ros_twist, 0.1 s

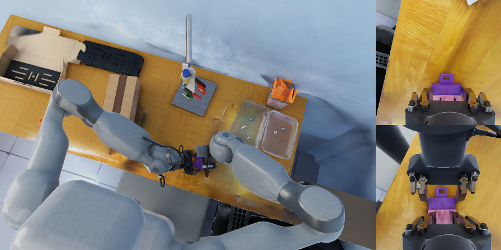R 336 -172 24, -7 15 -99, 90 44 0, 28. L 323 -151 12, 20 -42 -88, 90 43 0, 58. Camera 123 -169 1282, 26 9 -96, 31 -95 0

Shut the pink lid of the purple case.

right_twist: {linear: {x: 0.002, y: -0.015, z: 0.108}, angular: {x: 0.00, y: 0.00, z: 0.00}}
right_gripper: {position: 0.056}
left_twist: {linear: {x: 0.001, y: 0.005, z: 0.104}, angular: {x: 0.00, y: 0.03, z: 0.02}}
left_gripper: {position: 0.017}
